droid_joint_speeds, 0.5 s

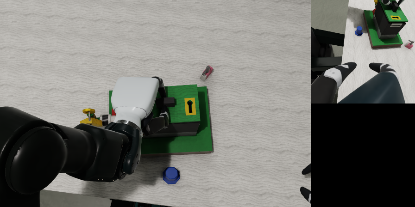R joints -107 -97 118 -30 37 2 2, 355 -259 226, 11 72 -68, 99 1 17, 22, tips -7 72 199, 0 111 197, -12 80 139, -35 88 135, -57 99 133. L joints -125 18 -139 -18 -95 13 55, 492 19 168, 13 -50 -86, 98 19 4, 14, tips -15 92 187, -7 158 172, 5 111 123, 28 117 119, 51 127 115. Camera 196 -3 1006, 33 5 -94, 14 -99 0

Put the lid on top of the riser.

[0.00, 0.00, 0.00, 0.00, 0.00, 0.00, 0.00, 0.72, 0.000, 0.000, 0.000, 0.000, 0.000, 0.000, 0.000, 0.000, 0.000, 0.000, 0.000, 0.000, 0.000, 0.000, 0.000, -0.02, -0.07, -0.01, 0.04, -0.04, 0.07, -0.07, 1.00, 0.000, 0.000, 0.000, 0.000, 0.000, 0.000, 0.000, 0.000, 0.000, 0.000, 0.000, 0.000, 0.000, 0.000, 0.000]
